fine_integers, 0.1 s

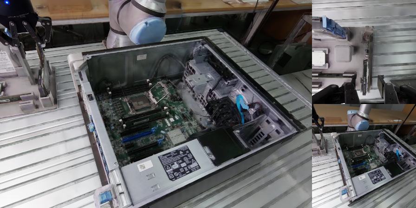R 172 -321 151, 0 0 -100, 6 100 0, 40. Camera 701 -243 490, -55 37 -75, 42 90 14
17236,-32088,15062,-875,-31360,-43,4012

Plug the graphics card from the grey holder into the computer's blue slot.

17191,-32060,9384,-1171,-31802,78,3960
